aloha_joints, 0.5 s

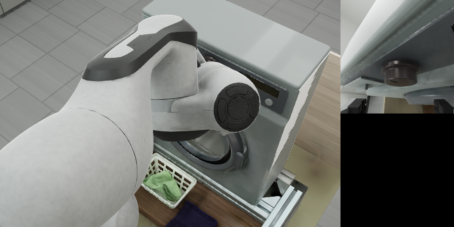R joints 24 -49 -37 -171 41 155 15, 374 2 429, 54 59 -60, 0 -71 -70, 73. Camera -131 -328 1041, 50 40 -77, 62 -78 0
[0.419, -0.859, -0.649, -2.982, 0.714, 2.708, 0.258, 0.94]

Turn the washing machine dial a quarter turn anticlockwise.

[0.525, -0.832, -0.702, -2.957, 0.794, 2.822, 0.198, 0.81]
